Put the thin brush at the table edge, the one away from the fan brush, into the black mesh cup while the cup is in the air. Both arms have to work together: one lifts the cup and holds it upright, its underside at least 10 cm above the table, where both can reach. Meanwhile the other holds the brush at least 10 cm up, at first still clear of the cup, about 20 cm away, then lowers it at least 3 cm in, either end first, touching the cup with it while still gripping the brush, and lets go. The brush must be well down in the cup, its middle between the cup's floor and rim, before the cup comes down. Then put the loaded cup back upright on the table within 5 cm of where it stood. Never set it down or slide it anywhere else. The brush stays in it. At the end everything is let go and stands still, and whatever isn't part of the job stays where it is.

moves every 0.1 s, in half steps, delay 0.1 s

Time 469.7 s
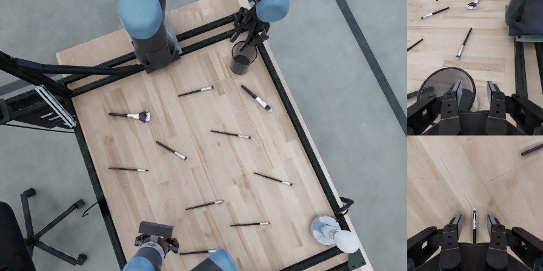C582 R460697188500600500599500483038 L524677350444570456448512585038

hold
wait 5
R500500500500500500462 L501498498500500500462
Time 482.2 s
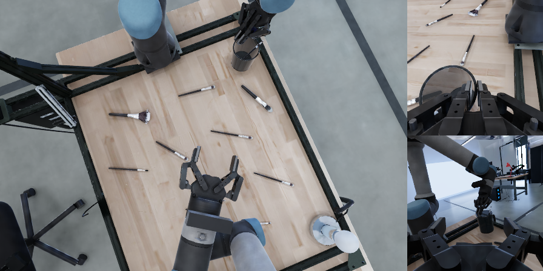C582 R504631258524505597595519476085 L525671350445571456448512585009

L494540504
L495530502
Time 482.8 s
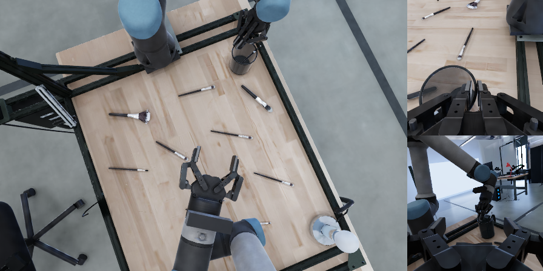C582 R504631258524505597595519476085 L525677350445571456448512585009

L495504502
L495504502
L497504503
L497502501
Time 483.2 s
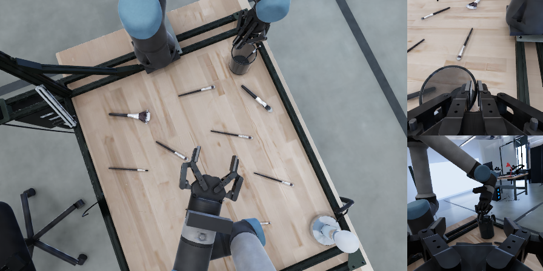C582 R504631258524505597595519476085 L525677350445571456448512585009

hold
hold
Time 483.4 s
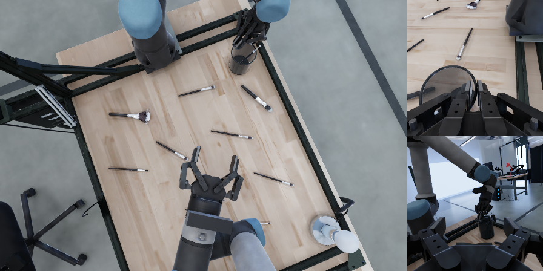C582 R504631258524505597595519476085 L525677350444571456448512585009

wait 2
L500500500500500500527
L500500500500500500527
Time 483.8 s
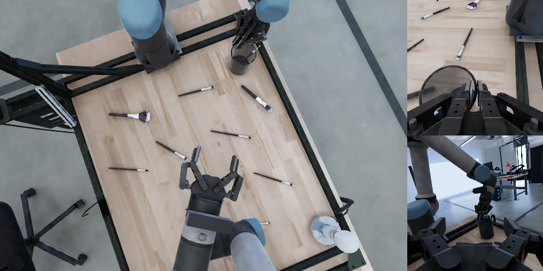C582 R504631258524505597595519476085 L525677350444571456448512585009

L500500500500500500527
L500500500500500500516
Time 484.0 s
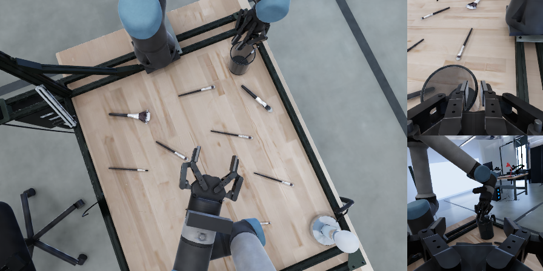C582 R504631258524505597595519476085 L525677350444571456448512585033

L507488505500500500505
L513476512
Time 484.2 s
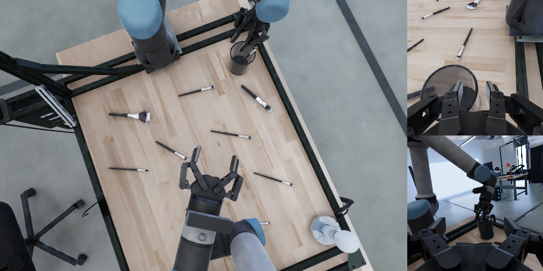C582 R504631258524505597595519476085 L525677350444570456448511585036

L526452521
L535438527
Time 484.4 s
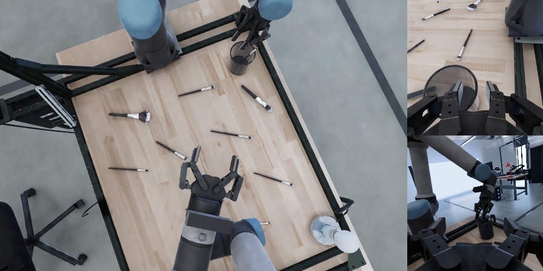C582 R504631258524505597595519476085 L526674352444570456448511585036

L547420534
L552414538
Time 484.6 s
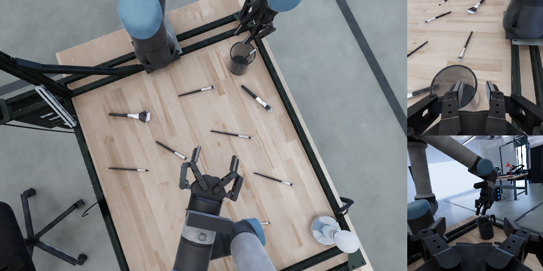C582 R504631258524505597595519476085 L530667354444570456448511585036

L548420536501500498540
L539430531501500498540
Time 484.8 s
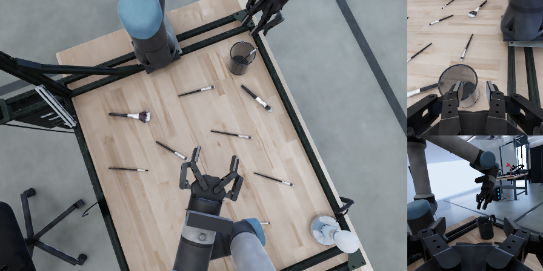C582 R504631258524505597595519476085 L534659358444570456448511585037

L523460518500500500540
L512482507498500499536
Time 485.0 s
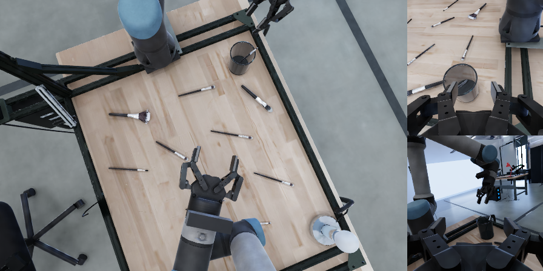C582 R504631258524505597595519476085 L537654360444570456448511585061

L504500501500500500524
L504498501501500498513
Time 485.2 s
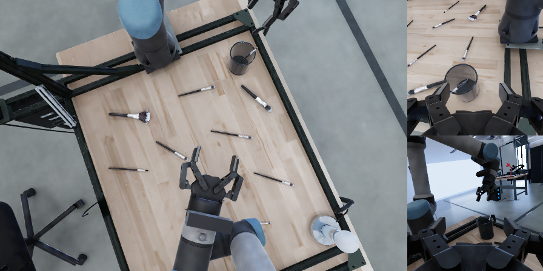C582 R504631258524505597595519476085 L537655360444570456448511585083

hold
hold
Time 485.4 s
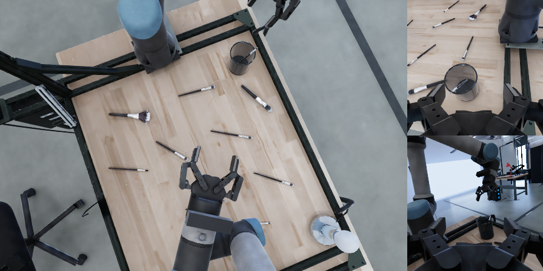C582 R504631258524505597595519476085 L537654360444570456448511585084

hold
hold
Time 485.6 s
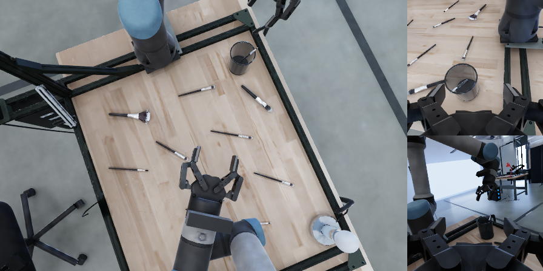C582 R504631258524505597595519476085 L537654360444570456448511585084

hold
hold
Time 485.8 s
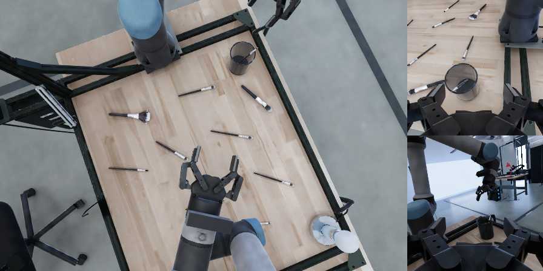C582 R504631258524505597595519476085 L537654360444570456448511585084

hold
hold
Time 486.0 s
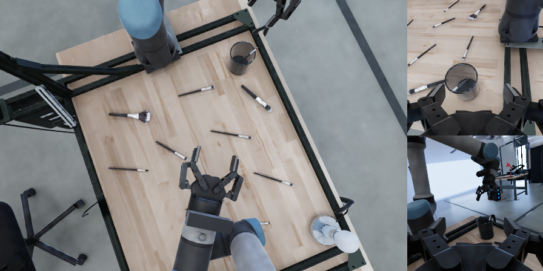C582 R504631258524505597595519476085 L537654360444570456448511585084

hold
hold
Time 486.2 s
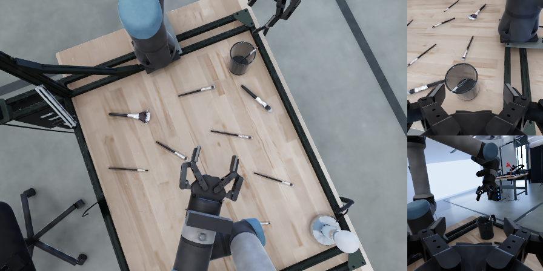C582 R504631258524505597595519476085 L537654360444571456448511585084

hold
hold
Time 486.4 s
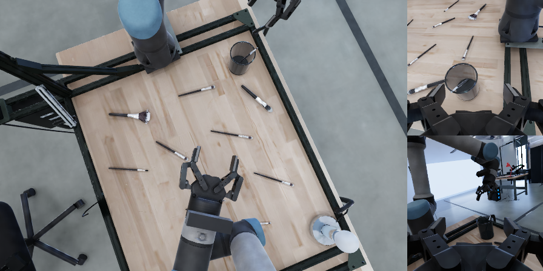C582 R504631258524505597595519476085 L537654360444571456448511585084

hold
hold
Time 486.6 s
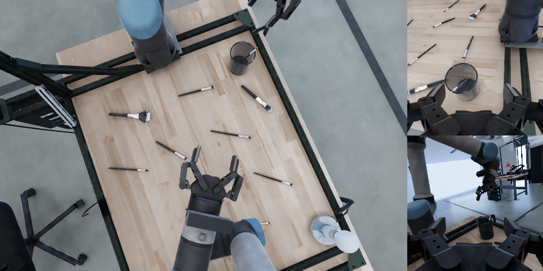C582 R504631258524505597595519476085 L537654360444571456448511585084

done
